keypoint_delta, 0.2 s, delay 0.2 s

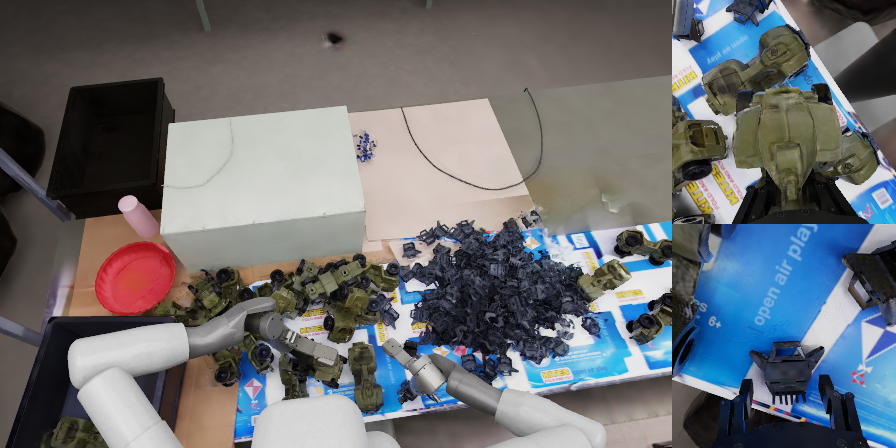R 204 1322 190, 0 100 0, 78 0 62, 62. L -74 1164 239, 40 90 -16, -36 0 -93, 26. Camera 1352, -1 87 49, 100 1 0

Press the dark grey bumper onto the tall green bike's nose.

R501500501508501507490500495 L500500500510500524491500475
